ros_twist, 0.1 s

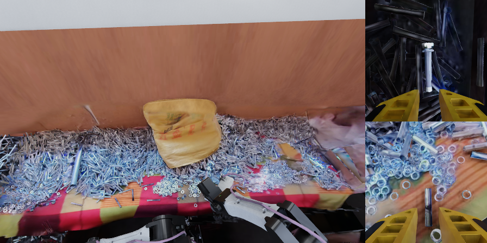R 274 -185 343, 54 -24 -81, -41 -91 0, 23. L 82 -12 37, 8 -31 -95, -97 -25 0, 21. Camera -63 -19 1189, 69 3 -73, 6 -100 1

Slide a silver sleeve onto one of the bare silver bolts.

right_twist: {linear: {x: 0.000, y: 0.000, z: 0.000}, angular: {x: 0.00, y: 0.00, z: 0.00}}
right_gripper: {position: 0.023}
left_twist: {linear: {x: 0.001, y: 0.000, z: 0.098}, angular: {x: 0.00, y: 0.00, z: 0.00}}
left_gripper: {position: 0.021}
